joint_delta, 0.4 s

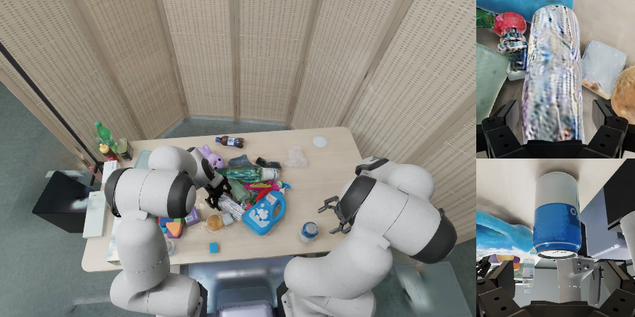R joints -26 8 -16 -140 26 94 -31, 264 -349 142, -27 79 -54, -95 -32 1, 85. L joints -8 21 -4 -134 -39 132 104, 407 71 30, -34 -42 -84, -78 62 0, 72. Camera -85 -1 1151, 55 0 -83, -2 -100 -2

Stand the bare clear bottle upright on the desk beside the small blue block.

R500500500500500500500501 L493503507502496500503458
